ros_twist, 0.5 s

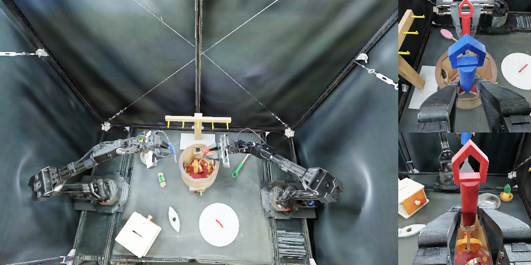R 144 -43 319, -11 98 -17, 99 11 1, 17. L 128 105 381, 14 -84 -52, -99 -14 -3, 17. Camera -204 -17 1252, 44 0 -90, 3 -100 1

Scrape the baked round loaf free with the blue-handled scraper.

right_twist: {linear: {x: 0.002, y: 0.001, z: 0.004}, angular: {x: 0.00, y: -0.02, z: -0.01}}
right_gripper: {position: 0.000}
left_twist: {linear: {x: -0.002, y: 0.000, z: -0.002}, angular: {x: 0.02, y: 0.01, z: -0.01}}
left_gripper: {position: 0.000}
